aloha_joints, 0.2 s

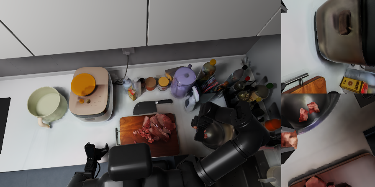R joints 40 -131 11 -114 19 -18 21, 291 -414 140, 0 0 -100, 41 91 0, 26. L joints 58 9 3 -142 4 27 -3, 256 229 110, 81 -12 -57, -15 -99 -1, 107. Camera 65 -45 1342, 38 -3 -93, -10 -99 -1
[1.010, 0.163, 0.051, -2.483, 0.072, 0.477, -0.052, 1.00, 0.691, -2.286, 0.196, -1.981, 0.338, -0.306, 0.360, 0.24]

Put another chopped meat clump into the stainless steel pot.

[1.010, 0.163, 0.051, -2.483, 0.072, 0.477, -0.052, 1.00, 0.692, -2.274, 0.239, -1.871, 0.385, -0.387, 0.289, 0.22]
